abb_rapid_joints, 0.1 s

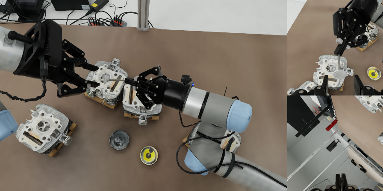R joints 34 -58 95 -5 95 155, 463 7 364, 36 91 -19, -70 13 -70, 6. L joints -50 -121 -121 -114 -127 1, 443 98 417, 18 -65 -74, -98 -16 -10, 45. Camera 210 -29 846, 40 -1 -92, 4 -100 3
T_ROB_R: MoveAbsJ [33.7,-58.2,95.1,-5.1,95.0,154.5], vmax, fine, tool0;
T_ROB_R: g_MoveTo 5.5;
T_ROB_L: MoveAbsJ [-50.3,-121.0,-120.6,-113.8,-127.2,1.4], vmax, fine, tool0;
T_ROB_L: g_MoveTo 44.5;

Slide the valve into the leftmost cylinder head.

T_ROB_R: g_MoveTo 0.2;
T_ROB_L: MoveAbsJ [-47.9,-122.0,-117.5,-116.1,-124.8,1.2], vmax, fine, tool0;
T_ROB_L: g_MoveTo 44.3;
